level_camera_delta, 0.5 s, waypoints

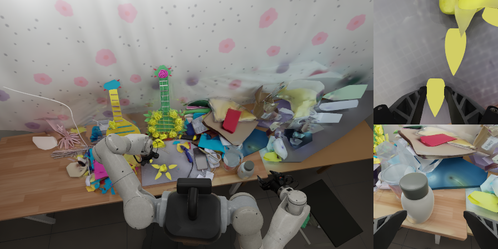R 432 1176 396, -29 58 76, 94 0 35, 82. L -266 1319 552, 0 100 0, -31 0 -95, 24. Camera 1331, -1 85 53, 100 1 0

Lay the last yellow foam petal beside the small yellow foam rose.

L501469501500500500492
